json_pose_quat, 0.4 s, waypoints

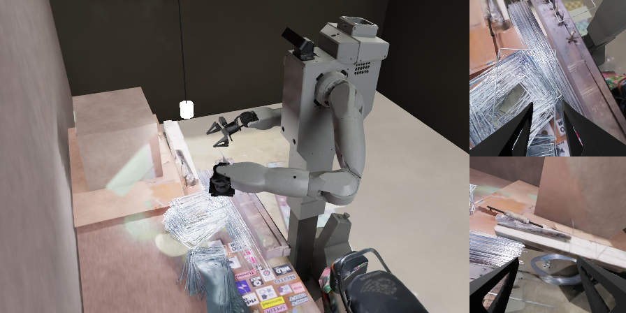R 443 -249 140, 93 0 -37, 11 -96 27, 89. L 548 244 188, -20 -48 -86, -92 40 -1, 43. Camera 976 1558 1318, -28 -78 -56, -94 34 0
{"right": {"position": [0.443, -0.249, 0.140], "rotation": [0.081, 0.818, 0.120, 0.557], "gripper": 0.089}, "left": {"position": [0.548, 0.244, 0.188], "rotation": [0.221, 0.526, -0.807, 0.153], "gripper": 0.043}}

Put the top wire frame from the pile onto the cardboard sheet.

{"left": {"position": [0.544, 0.271, 0.171], "rotation": [0.222, 0.509, -0.817, 0.154], "gripper": 0.044}}
